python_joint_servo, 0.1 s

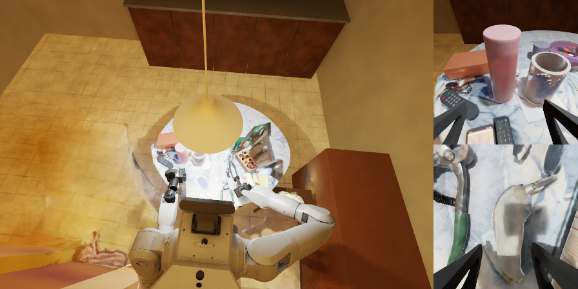R joints -44 -59 93 111 -86 -40 -33, 386 -196 34, 19 13 -97, 56 -83 0, 57. L joints -30 3 3 -125 4 26 1, 455 246 211, 94 -1 -34, -1 -100 0, 89. Camera 59 -26 1480, 43 2 -90, 8 -100 2
right.servo_j([-0.773, -1.029, 1.619, 1.930, -1.504, -0.699, -0.580])
right.gripper.move(0.057)
left.servo_j([-0.521, 0.061, 0.060, -2.188, 0.074, 0.450, 0.019])
left.gripper.move(0.089)

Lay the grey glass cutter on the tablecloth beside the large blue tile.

right.servo_j([-0.766, -1.018, 1.624, 1.908, -1.483, -0.681, -0.567])
